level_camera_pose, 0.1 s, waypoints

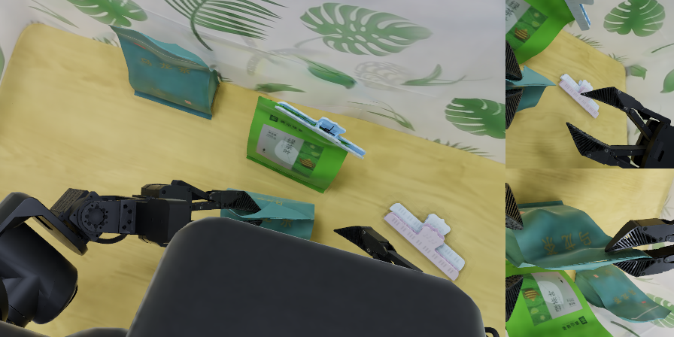R 115 917 76, -61 53 59, 40 -44 81, 46. L 2 888 115, 82 56 6, -6 19 -98, 10. Camera 1078, 0 98 20, 100 0 0
R529729269439553559540456581046 L500722279582556506494519402010

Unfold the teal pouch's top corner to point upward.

R534727268451574545544476587056 L504719278583556505493519402009
